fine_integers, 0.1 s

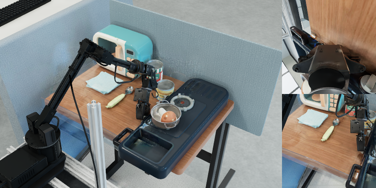R 311 -123 28, -65 -32 -69, 71 5 -70, 35. Camera -431 -683 841, 63 48 -61, 61 -79 1
31108,-12281,2752,-16711,-20178,10345,3534

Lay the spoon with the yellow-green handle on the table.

30581,-11579,3107,-16807,-19953,10438,4138
